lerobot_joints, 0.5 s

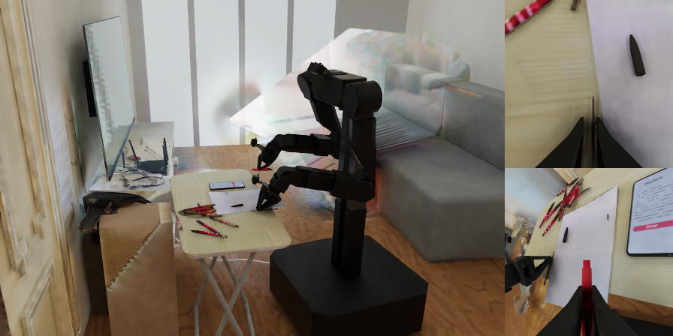R joints 24 2 -2 -124 -43 -1 53, 289 -135 92, 71 49 -50, 9 -77 -64, 9. L joints -3 -2 -17 104 -1 8 -63, 383 107 16, 61 -10 -79, -16 -99 0, 12. Camera 988 1685 803, -32 -88 -34, -94 34 0
{"right_j1.pos": 23.5, "right_j2.pos": 2.0, "right_j3.pos": -2.5, "right_j4.pos": -123.5, "right_j5.pos": -43.0, "right_j6.pos": -0.8, "right_j7.pos": 52.5, "right_grip.pos": 9, "left_j1.pos": -2.9, "left_j2.pos": -1.9, "left_j3.pos": -17.4, "left_j4.pos": 104.0, "left_j5.pos": -0.8, "left_j6.pos": 8.1, "left_j7.pos": -62.7, "left_grip.pos": 12}

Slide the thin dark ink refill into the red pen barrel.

{"right_j1.pos": 23.5, "right_j2.pos": 2.0, "right_j3.pos": -2.5, "right_j4.pos": -123.5, "right_j5.pos": -43.0, "right_j6.pos": -0.8, "right_j7.pos": 52.5, "right_grip.pos": 0, "left_j1.pos": -3.1, "left_j2.pos": -1.9, "left_j3.pos": -17.3, "left_j4.pos": 103.4, "left_j5.pos": -0.7, "left_j6.pos": 8.0, "left_j7.pos": -62.0, "left_grip.pos": 0}
